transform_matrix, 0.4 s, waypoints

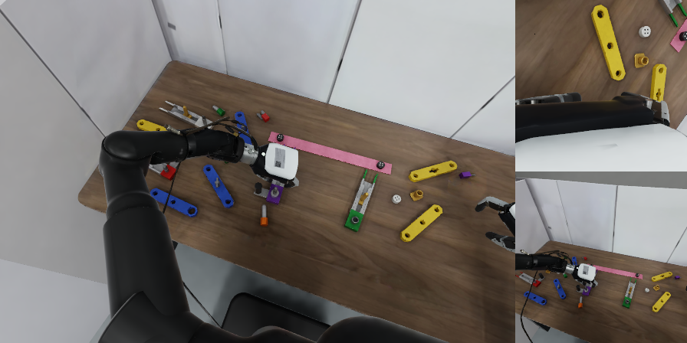R 413 -342 129, 14 31 -94, 79 54 30, 48, tips -49 122 171, -44 187 168, -39 122 101, -55 121 97, -76 122 92. L 411 150 22, 0 1 -100, 1 -100 -1, 36, tips 30 129 177, 28 181 175, 27 120 107, 46 120 106, 67 124 106. Camera 56 99 807, 42 13 -90, 31 -95 0
right matrix: -0.601 0.787 0.138 0.413 0.780 0.541 0.314 -0.342 0.173 0.297 -0.939 0.129; gripper: 0.048; thumb: -0.049 0.122 0.171; index: -0.044 0.187 0.168; middle: -0.039 0.122 0.101; ring: -0.055 0.121 0.097; little: -0.076 0.122 0.092
left matrix: 1.000 0.005 -0.001 0.411 0.005 -1.000 0.010 0.150 -0.001 -0.010 -1.000 0.022; gripper: 0.036; thumb: 0.030 0.129 0.177; index: 0.028 0.181 0.175; middle: 0.027 0.120 0.107; ring: 0.046 0.120 0.106; little: 0.067 0.124 0.106

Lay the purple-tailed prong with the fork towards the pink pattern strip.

right matrix: -0.601 0.787 0.140 0.414 0.780 0.539 0.317 -0.341 0.173 0.300 -0.938 0.132; gripper: 0.045
left matrix: 1.000 0.013 0.010 0.413 0.013 -1.000 -0.002 0.145 0.010 0.002 -1.000 0.025; gripper: 0.019
